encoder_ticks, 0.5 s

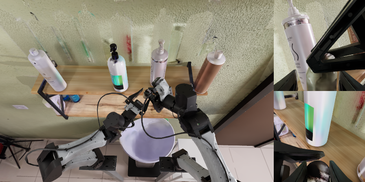R joints 25 54 78 -42 -23 -12, 227 -48 422, 62 73 -29, 77 -63 8, 27. L joints -55 58 36 43 -13 20, 235 -37 393, 71 -62 33, -56 -79 -26, 51. Camera -144 -17 990, 55 3 -83, 2 -100 -2
2337,2661,2934,1572,1786,1913,27,1425,2709,2452,2533,1901,2281,51

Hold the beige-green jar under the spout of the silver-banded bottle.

2337,2661,2934,1572,1786,1913,20,1428,2711,2456,2532,1918,2272,51
